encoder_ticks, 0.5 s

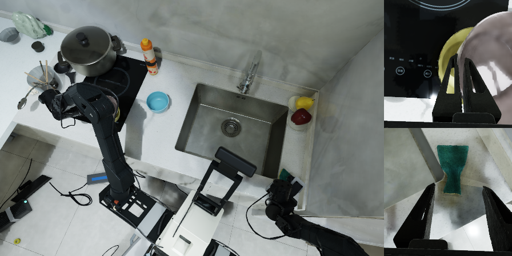R joints 45 76 -29 -22 -53 29, 313 -235 107, 69 -17 -71, -25 -97 -1, 49. L joints 86 112 -66 23 -69 44, 195 658 99, 65 4 -76, 34 -91 24, 4. Camera 36 23 1006, 31 19 -93, 53 -85 0
2560,2909,1715,1799,1450,2379,49,3024,3318,1293,2305,1258,2547,4

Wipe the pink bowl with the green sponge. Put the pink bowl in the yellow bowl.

2560,2909,1715,1799,1450,2379,50,3010,3346,1328,2201,1262,2509,0
